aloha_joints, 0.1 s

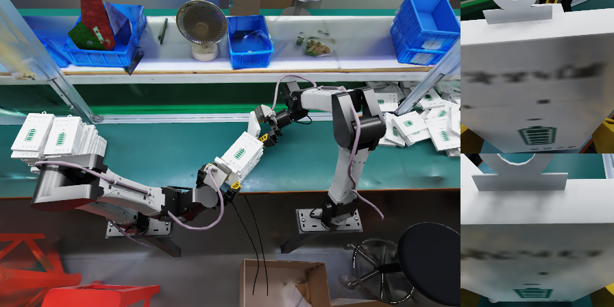R joints 14 114 69 -40 -60 -84, 307 -79 68, -18 85 -49, 98 20 -1, 77. L joints -87 73 14 27 -43 -22, 130 31 85, 72 -58 -38, -64 -77 -2, 79. Camera -194 40 843, 47 -3 -88, -3 -100 2
[-1.517, 1.274, 0.236, 0.478, -0.750, -0.387, 0.84, 0.253, 1.991, 1.202, -0.706, -1.047, -1.463, 0.82]

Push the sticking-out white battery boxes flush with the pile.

[-1.521, 1.321, 0.193, 0.535, -0.743, -0.373, 0.64, 0.244, 1.990, 1.172, -0.677, -1.055, -1.461, 0.64]
